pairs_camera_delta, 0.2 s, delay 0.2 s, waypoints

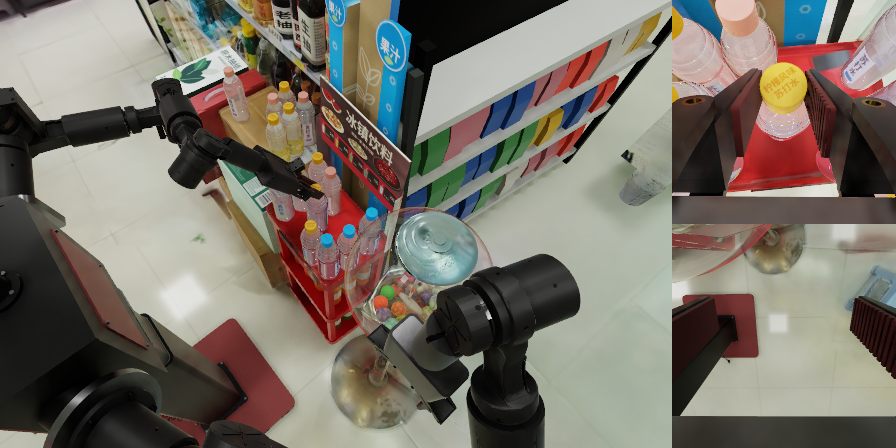R 109 257 643, 0 49 87, 64 67 -38, 86. L -56 -90 1024, 50 17 85, 50 74 -45, 30. Camera 1038, -1 -51 -86

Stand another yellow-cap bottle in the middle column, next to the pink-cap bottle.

L: position x=-12 y=-18 z=+16 rotation rx=-0.1 ry=-0.5 rz=-0.2 grip=-8
